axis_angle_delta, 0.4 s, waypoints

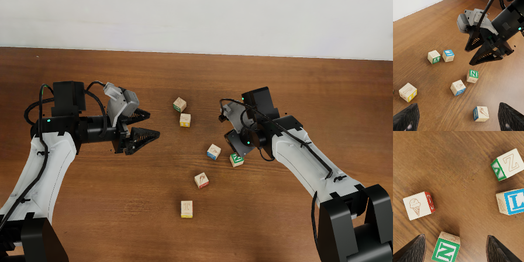R 408 -69 103, 35 28 -90, 66 -76 2, 50. L 370 147 225, 33 -85 -41, -85 -45 26, 68. Camera 37 26 906, 43 1 -90, 5 -100 1

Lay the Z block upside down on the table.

right position: 9.9 -3.7 -1.9; rotation: 0.11 0.02 0.99 28.2; gripper: 5.0
left position: 0.0 0.0 0.0; rotation: 0.69 0.29 0.67 0.1; gripper: 6.8
